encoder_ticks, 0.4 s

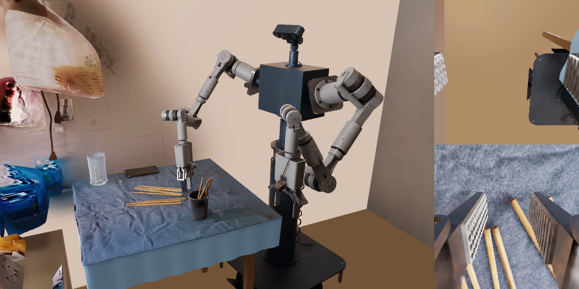R joints -53 93 78 -87 31 104 -87, 459 -107 55, 5 19 -98, 81 56 15, 34. L joints 43 93 -98 -108 -23 149 -29, 377 425 166, 0 -1 -100, 0 -100 1, 81. Camera 1167 1184 794, -53 -78 -34, -83 56 0
1443,3110,2936,1063,2396,3228,1063,34,2537,3104,928,817,1791,3744,1713,81

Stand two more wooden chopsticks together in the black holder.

1445,3082,2859,1038,2261,3312,960,34,2537,3104,928,817,1791,3744,1713,81
